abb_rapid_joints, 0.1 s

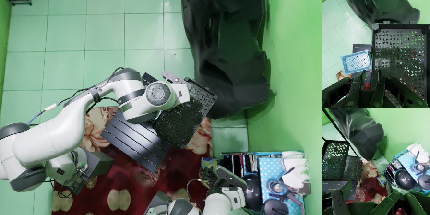R joints -2 -63 -9 -162 -6 128 -6, 354 -370 708, 48 -2 -88, -2 -100 1, 89. L joints 3 -3 -37 -102 4 110 -35, 498 -23 756, 21 -2 -98, -3 -100 2, 37. Camera 283 -116 1766, 17 11 -98, 53 -85 0
T_ROB_R: MoveAbsJ [-2.2,-63.3,-8.8,-162.0,-6.3,127.7,-5.6], vmax, fine, tool0;
T_ROB_R: g_MoveTo 89.2;
T_ROB_L: MoveAbsJ [2.9,-3.2,-37.5,-102.2,3.9,109.8,-34.9], vmax, fine, tool0;
T_ROB_L: g_MoveTo 36.5;

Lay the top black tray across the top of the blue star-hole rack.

T_ROB_L: MoveAbsJ [3.0,-4.9,-37.2,-105.6,3.2,113.7,-34.7], vmax, fine, tool0;
T_ROB_L: g_MoveTo 0.0;
